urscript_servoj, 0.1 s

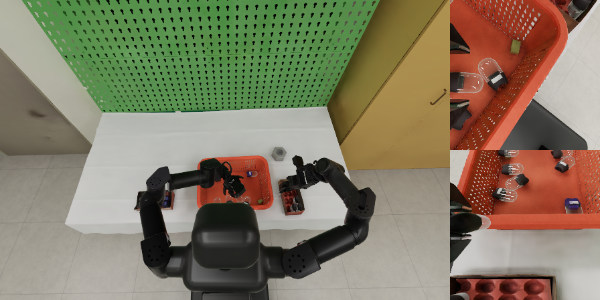R joints -98 -67 114 -86 -135 67 -11, 400 -306 201, -1 46 -89, 4 -89 -46, 24. L joints -78 24 -102 -92 13 10 -57, 401 -60 147, -17 -37 -91, -65 74 -19, 52. Camera -89 -21 1403, 53 3 -85, 1 -100 -2
servoj([-1.7025, -1.1762, 1.9902, -1.4948, -2.3545, 1.1745, -0.1882]) # right
rq_move(197) # right
servoj([-1.3677, 0.4205, -1.7880, -1.6033, 0.2332, 0.1722, -0.9889]) # left
rq_move(129) # left

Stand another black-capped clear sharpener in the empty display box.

servoj([-1.7390, -1.1846, 2.0160, -1.5234, -2.4037, 1.1763, -0.3450]) # right
rq_move(255) # right
servoj([-1.3910, 0.3962, -1.8268, -1.5697, 0.1318, 0.0760, -1.0470]) # left
rq_move(125) # left
